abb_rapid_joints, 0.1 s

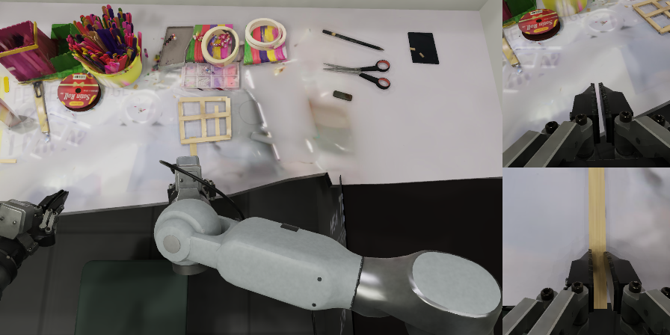R joints 0 79 -63 79 117 -13 65, 564 78 11, 48 4 -87, 9 -100 0, 14. L joints -7 -7 76 -114 -82 1 -18, 505 311 121, 76 -20 -62, -26 -97 0, 3. Camera 322 -13 854, 31 -4 -95, -1 -100 4
T_ROB_R: MoveAbsJ [0.4,78.5,-62.6,78.7,117.3,-12.8,65.2], vmax, fine, tool0;
T_ROB_R: g_MoveTo 13.9;
T_ROB_L: MoveAbsJ [-6.6,-7.4,76.2,-114.0,-82.1,0.7,-17.9], vmax, fine, tool0;
T_ROB_L: g_MoveTo 3.4;

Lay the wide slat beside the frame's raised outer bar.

T_ROB_R: MoveAbsJ [0.4,78.8,-62.8,78.3,117.5,-13.1,65.5], vmax, fine, tool0;
T_ROB_R: g_MoveTo 28.9;
